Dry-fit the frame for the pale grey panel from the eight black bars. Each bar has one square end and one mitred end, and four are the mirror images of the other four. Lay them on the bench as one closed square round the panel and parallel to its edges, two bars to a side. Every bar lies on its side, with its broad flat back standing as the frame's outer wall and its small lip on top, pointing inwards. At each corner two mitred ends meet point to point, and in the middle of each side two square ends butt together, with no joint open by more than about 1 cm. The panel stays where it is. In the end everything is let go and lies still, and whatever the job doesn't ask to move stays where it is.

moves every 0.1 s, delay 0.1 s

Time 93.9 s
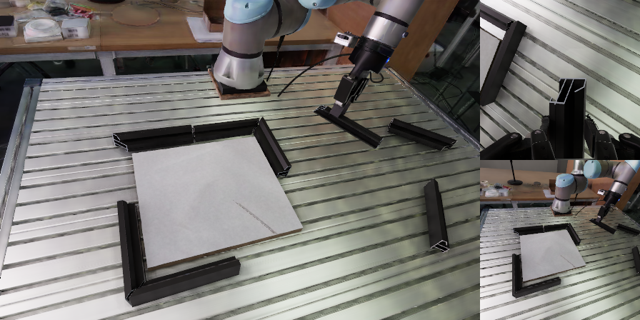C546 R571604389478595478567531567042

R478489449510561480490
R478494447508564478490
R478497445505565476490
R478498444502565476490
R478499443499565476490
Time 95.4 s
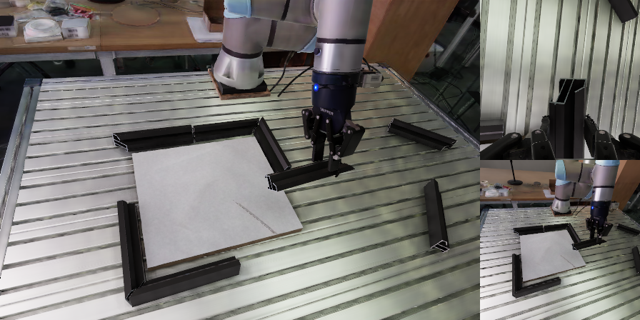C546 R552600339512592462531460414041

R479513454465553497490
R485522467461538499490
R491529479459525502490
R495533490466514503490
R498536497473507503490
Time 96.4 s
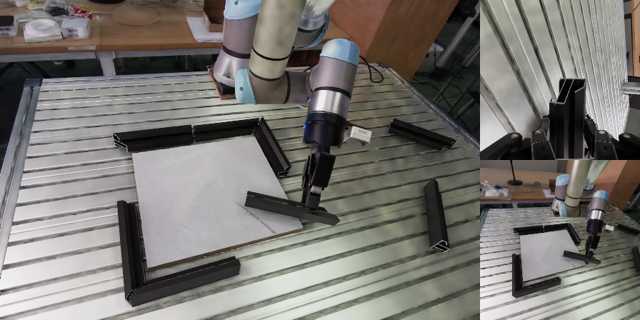C546 R545614325484559421488420442041

R500504501
R500502500
hold
hold
hold
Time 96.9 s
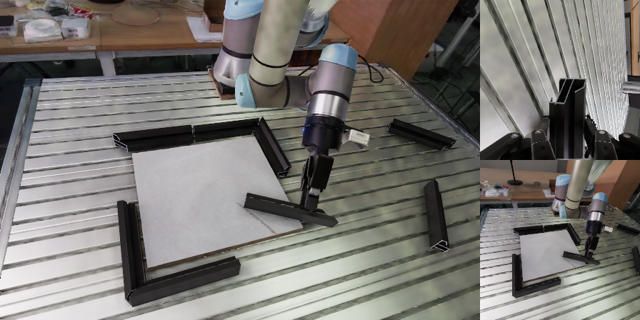C546 R545615325484559421489419443041

hold
hold
R501499501500500500514
R501498503500500500507
R502495506500500500507
R502494509500500500507
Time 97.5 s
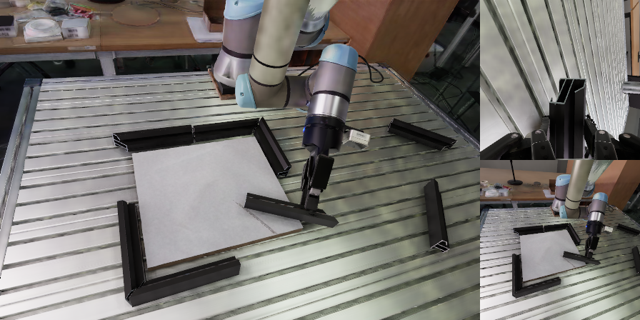C546 R546615325484559421489419443041

R503487514503500499507
R503481518506500499500
R503475515515500497500
R502476512516499496500
R501473508523499495500
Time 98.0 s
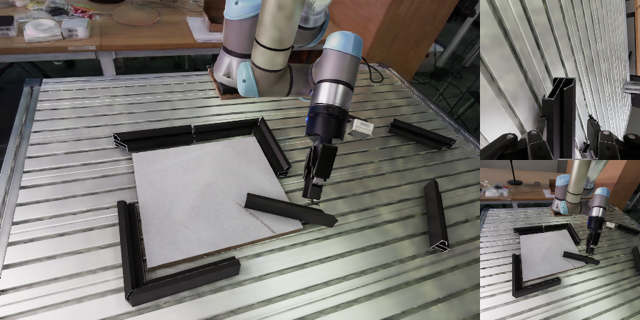C546 R546611329484563424488422438048

R499477506521500495500
R495476503527500494500
R494479502523500495500
R490475501531500493500
R483474498537500492500
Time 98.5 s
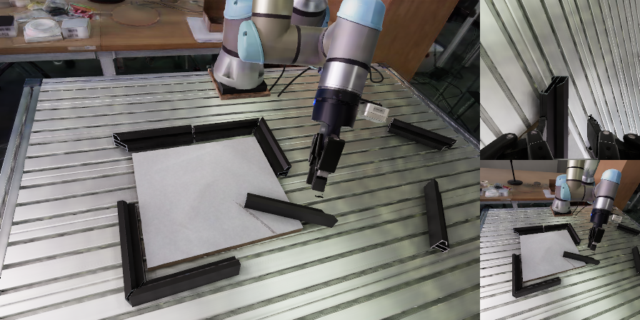C546 R546604330488580441485440421048

R476472496543501491500
R472473495545501490500
R470473495545501490500
R473476496538501491500
R478480497531500493500
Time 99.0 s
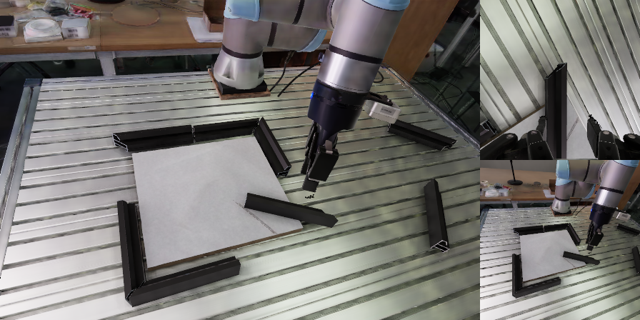C546 R540598328495597478481477404048

R485487499520500495500
R491492499512500497500
R495496499506500498500
R497499499503500499500
hold
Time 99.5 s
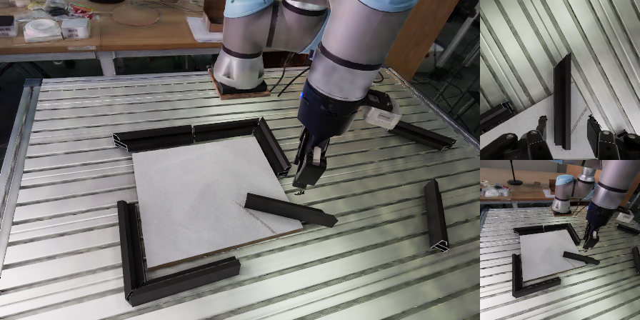C546 R535594327500600499480499402048

hold
hold
hold
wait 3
R501509499
R502519499
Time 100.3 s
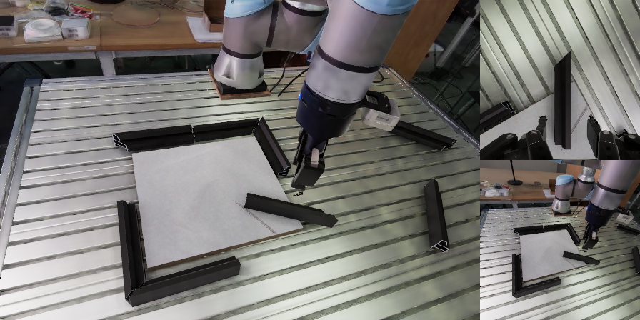C546 R535594327500600500480500402048

R503536498
R504550497500499500500
R503553498
R503552498
R502543500
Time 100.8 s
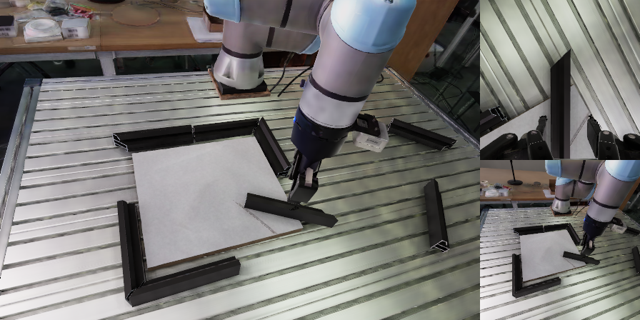C546 R535604326500600500481500402048

R501535500
R501524501
R501515501
R501508501
R501504501
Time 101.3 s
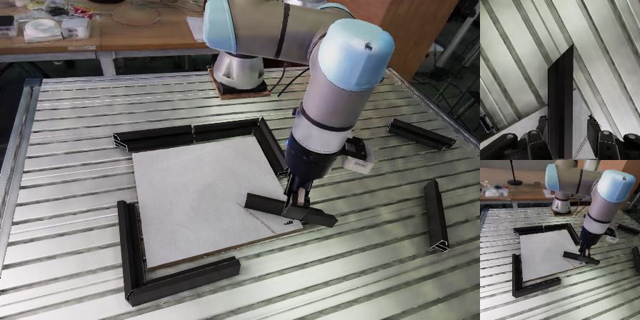C546 R536614326500600500481500402048

R501502501
hold
hold
hold
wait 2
R500499500500500500460
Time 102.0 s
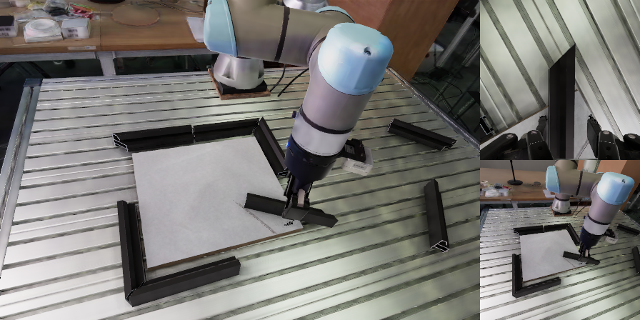C546 R536615326500600500481500402048

R500499500500499500460
R500499500500499500460
hold
R500499500500500500464
R500500499500501500480
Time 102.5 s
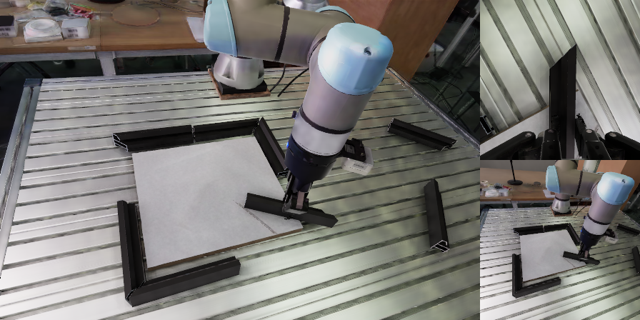C546 R536615326500600500482500402019

R500490499500501500483
R500479499500501500483
R499468488500493500483
R499460477500484500490
R498466460500472500490
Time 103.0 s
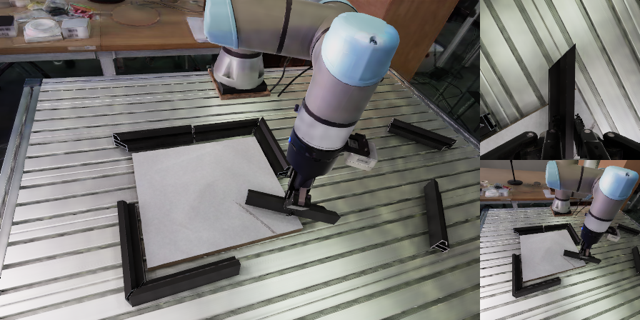C546 R536611325500600500483500401017

R498475447500463500490
R498488444500461500490
R497499445500462500490
R498509457500470500490
R498516469500478500490
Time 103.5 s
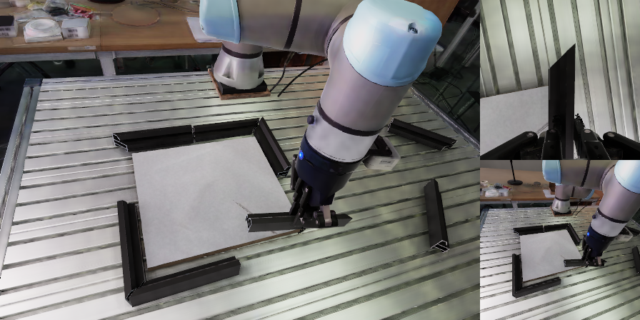C546 R536604311500600500517500401017

R499515481500486500490
R499511489500492500490
R500507494500496500490
R500504497
R500503499
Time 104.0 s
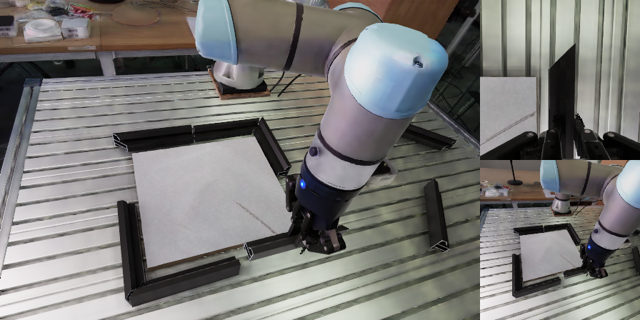C546 R535607305500600500532500405017

R500502500
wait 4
R500510500
R500520500
R500526500
R500530500
R498527501
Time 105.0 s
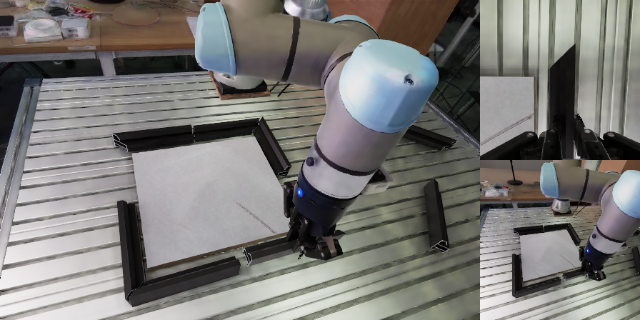C546 R535611305500600500532500405017

R496523502
R494517502
R492511503
R493507502
R495503502
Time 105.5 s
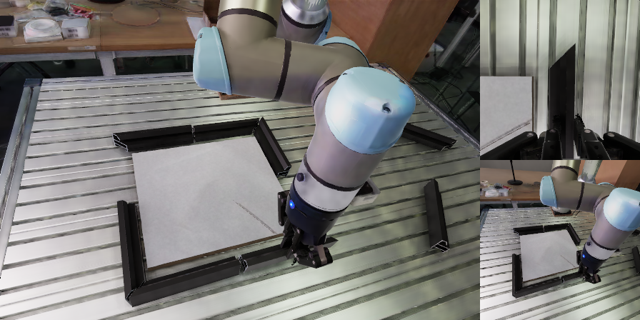C546 R534618305500600500533500405017

R497502501
R498500500
hold
hold
R499499500500500500531
R499499500500500500531
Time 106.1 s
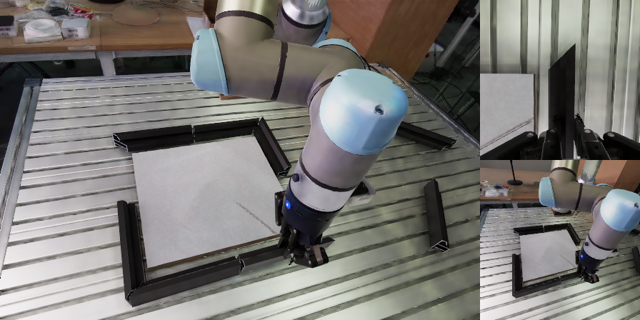C546 R534618306500600500532500405017

R499487500500500500531
R500475500500500500531
R509453507500502500524
R518436515500504500508
R539442533500508500500
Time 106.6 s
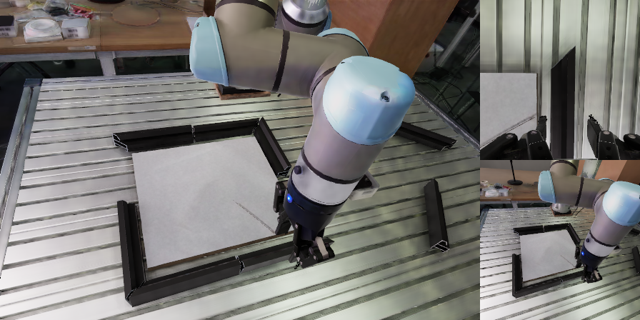C546 R534613306500600500532500405048

R556453548500511500500
R570469560500514500500
R578482569500516500500
R582489573500517500500
R584493575500517500500
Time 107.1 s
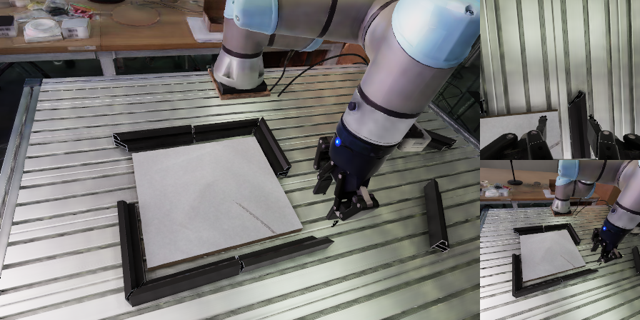C546 R550600320500600500521500402048

R585495575500517500500
R585496576500517500500
R585496576500517500500
R585496576500517500500
R585496576500517500500
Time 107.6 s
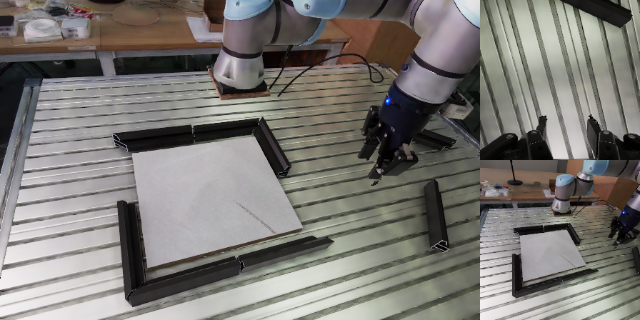C546 R575599342500600500503500400048

R585496577500517500500
R585496577500517500500
R585496577500517500500
R585496577500517500500
R585495576500517500500
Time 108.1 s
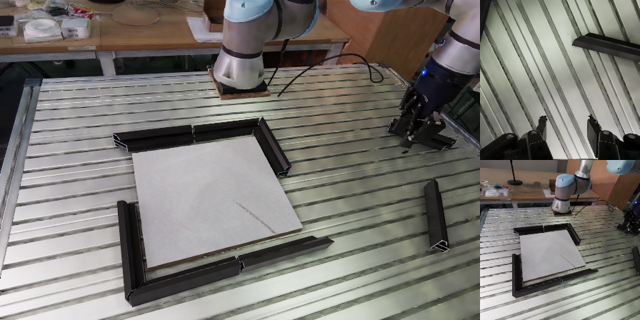C546 R600597365500600500485500401048

R585496577500517500500
R585496577500518500500
R579496572500516500500
R574497567500515500500
R559498554500512500500
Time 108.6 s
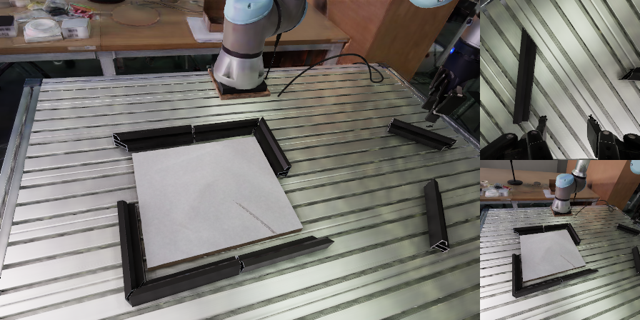C546 R625596388500600500468500405048

R547498543500510500500
R531499529500506500500
R519499518500504500500
R511500510
R506500506
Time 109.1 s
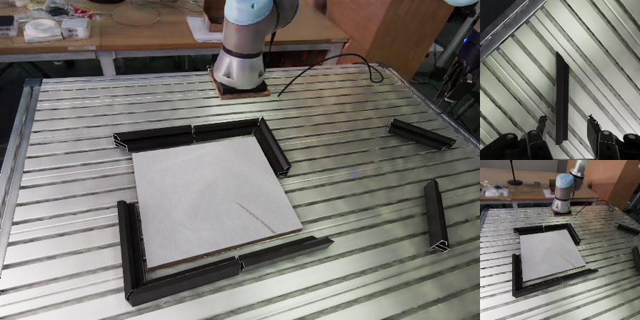C546 R638596399500600500459500409048

R503500503
R502500502
hold
hold
hold
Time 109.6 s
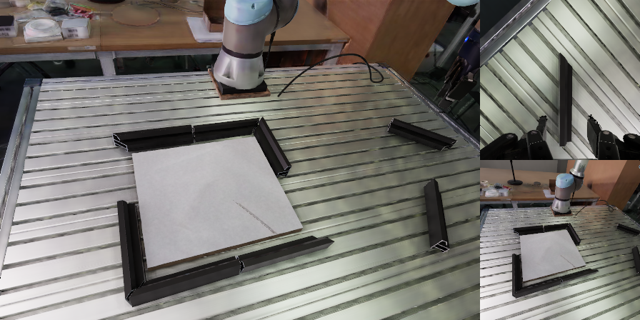C546 R639596401500600500458500409048

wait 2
R500510500
R501520499
R502539499
R503555499
R503559499
R502558500
R500548500
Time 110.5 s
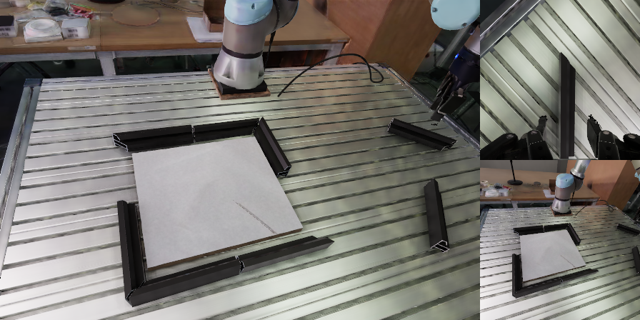C546 R640607400500600500458500409048

R500539500
R499526500
R499516500
R499509500
R499505500
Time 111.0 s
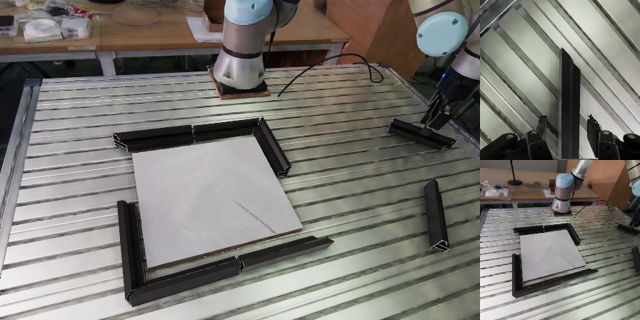C546 R640618400500600500458500409048

R499502500
hold
hold
hold
hold
R500499500500500500460
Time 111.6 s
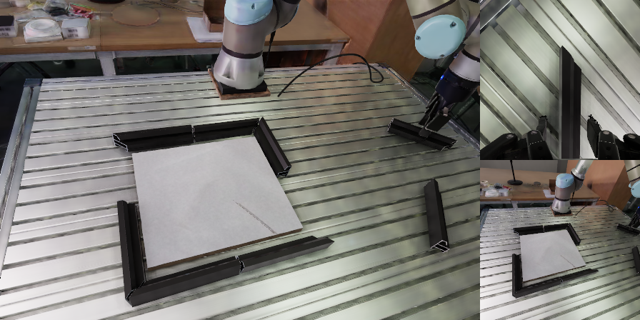C546 R640619400500600500458500409048

R500499500500499500460
R500499500500499500460
hold
R501499500500500500464
R501500500500501500480
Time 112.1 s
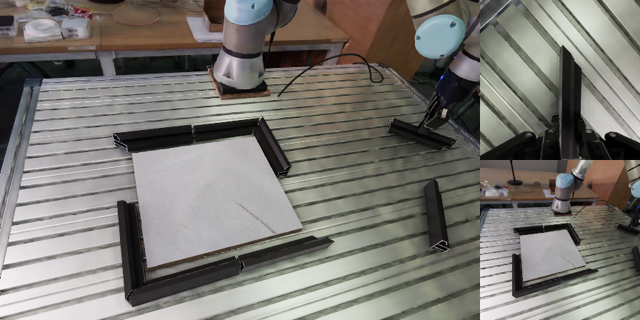C546 R640619400499600500459500409017

R501487500500501500486
R501474499500501499486
R493451495500502499486
R486433490500504499490
R464441474500509500490
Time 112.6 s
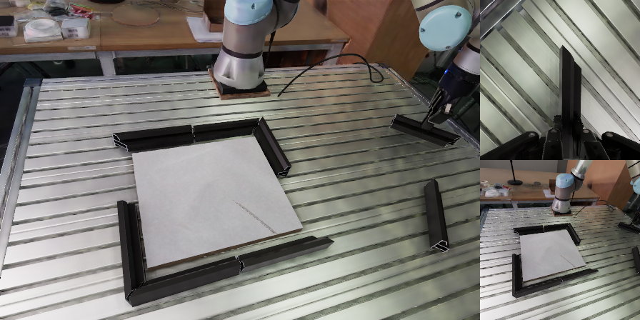C546 R640613400500600500458500409015

R445454460500514500490
R428473449500518500490
R417488442500521500490
R411497439500523500490
R409501437500523500490
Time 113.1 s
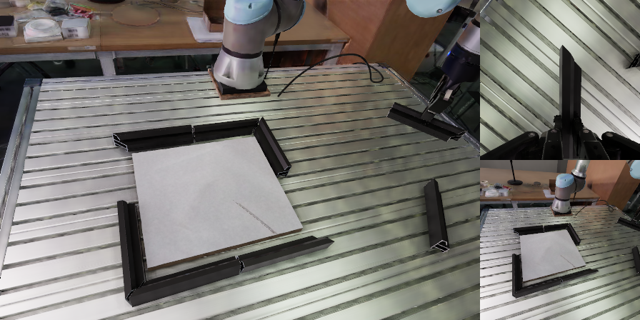C546 R624600387500600500445500416015

R408503436500524500490
R407504436500523500490
R407505435500523500490
R407505435500523500490
R407505435500524500490
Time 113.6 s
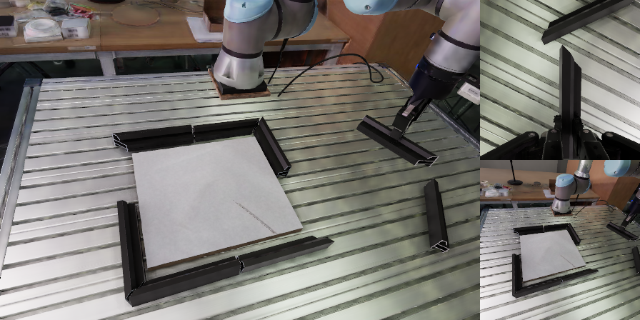C546 R596601367500600500426500432015

R406505435500524500490
R406505436500524500490
R406505436500524501490
R413508440500522501490
R419509444500520500490
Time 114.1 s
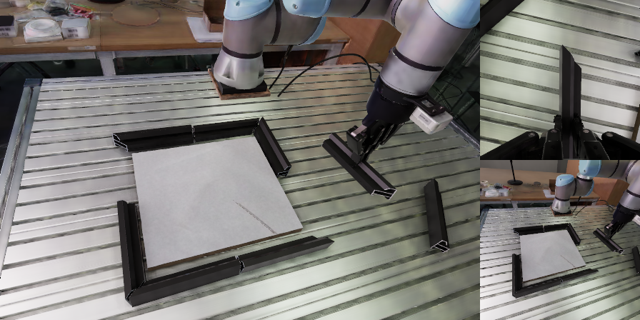C546 R569602347500600500412500453015

R438515457500515500490
R454519468500511500490
R471517480500507500490
R484513489500504500490
R492508494
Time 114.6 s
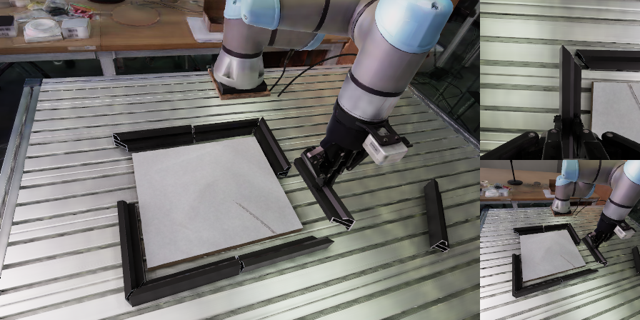C546 R551606335500600500406500467015

R496505497
R498503499
R499502500
hold
hold
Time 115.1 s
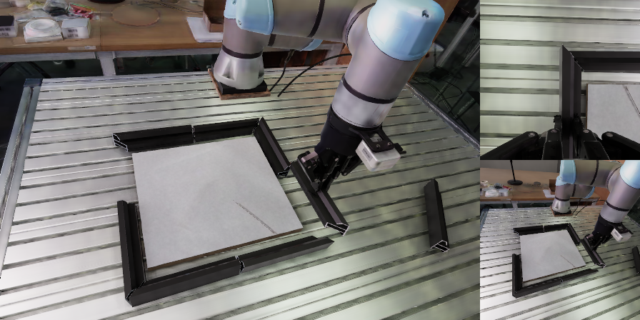C546 R550607334500600500405500468015

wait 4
R500509500
R500519500
R500526500
R500530500
R498527500
R497523500
R494516500
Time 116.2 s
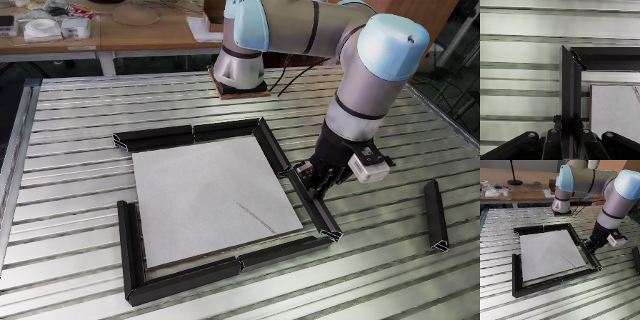C546 R550614334500600500405500468015

R492511500
R491507501
R490504501
R492502501
R494501500
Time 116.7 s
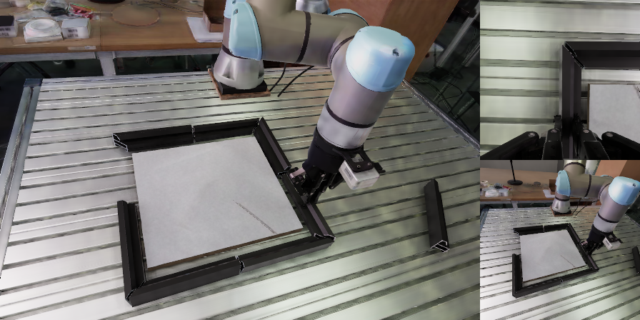C546 R547618334500600500405500468015

R497500500
R498500499
hold
hold
R500499499500500500533
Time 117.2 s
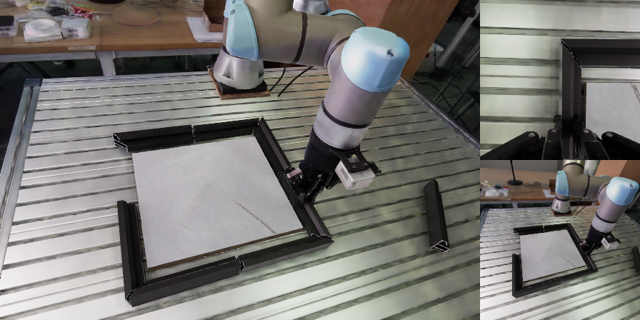C546 R546618334500600500405500468015

R500499500500500500533
R500486500500500500533
R500473500500500500533
R514452500500504500527
R527436501500507500510
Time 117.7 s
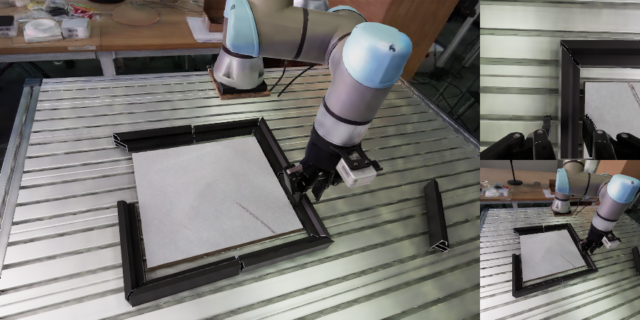C546 R546615334500600500405500468043

R554443502500514500500
R575454503500520500500
R592469504500524500500
R603479505500527500500
R609487506500528500500
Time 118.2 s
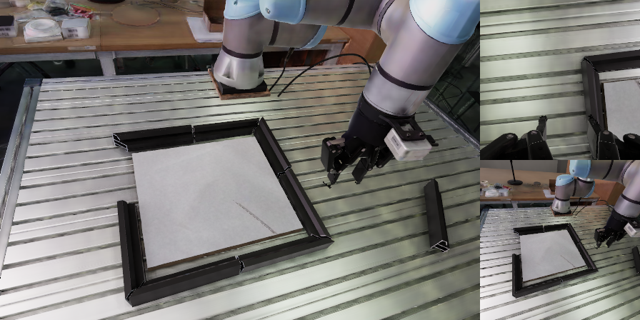C546 R562600334500600500402500483048

R612490506500529500500
R613492506500529500500
R614493506500530500500
R607494506500528500500
R599495506500526500500
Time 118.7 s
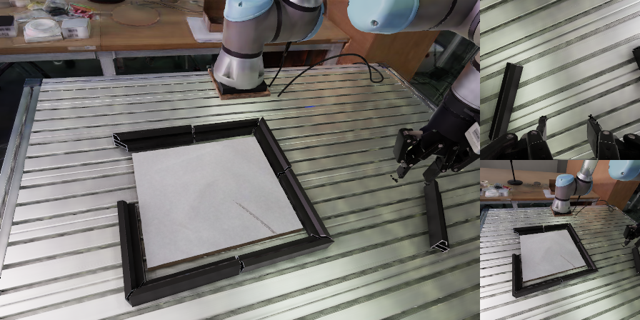C546 R595597336500600500401500513048

R581496505500521500500
R564497505500516500500
R542499504500511500500
R526500503501507500500
R514500502501504500500
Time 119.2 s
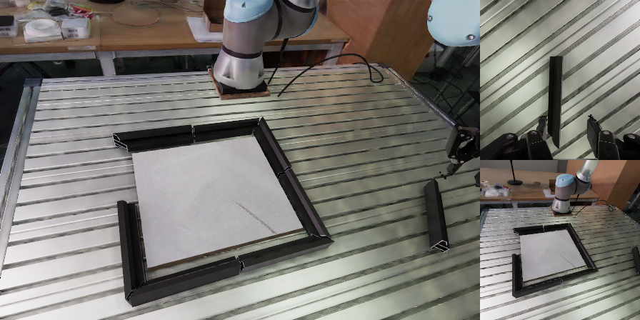C546 R618596337500600500406500533048

R507500501
R504500501
R503501501
R502501501
hold
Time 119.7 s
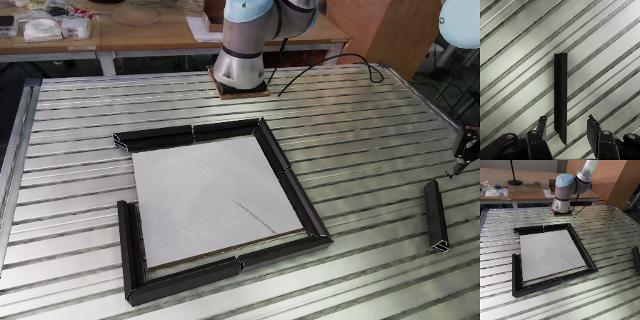C546 R621596337500600501407500536048

hold
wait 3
R498510497
R497520495
R495539490
R493554487
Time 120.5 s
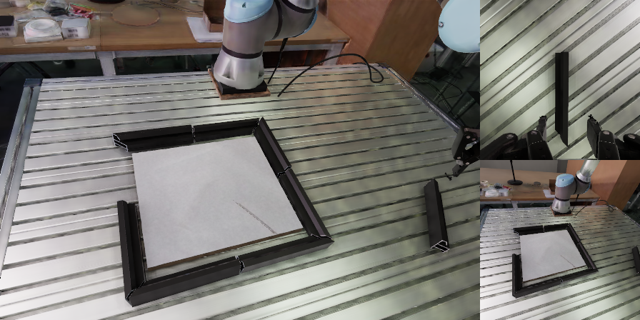C546 R621598337500600501407500536048

R494558488
R495558491
R497548494
R498539497
R498526498
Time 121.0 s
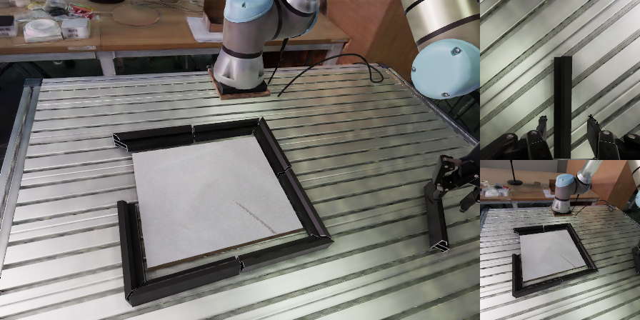C546 R620613334500600501407500536048

R498516499
R498509500
R499505500
R499502500
hold
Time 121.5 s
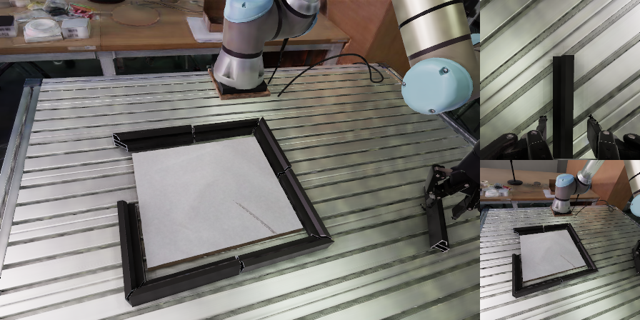C546 R620619334500600501407500536048

hold
hold
hold
R500500500499499500460
R500500499499499500460
R500499499499499500460
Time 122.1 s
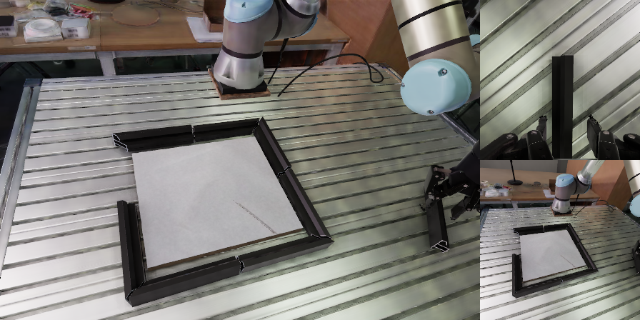C546 R619619334500600501407500535048

hold
R500499500500500500464
R501499500500501500480
R501487500500501500485
R501474501500501500486
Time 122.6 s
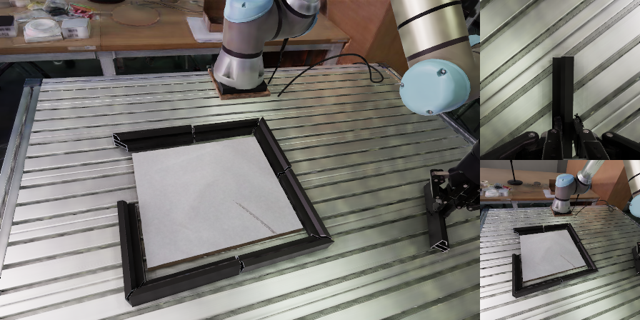C546 R619619334500600500406500535015

R492451501500499500486
R483432501
R456440503500495500490
R431453505500492500490
R410472507500490500490
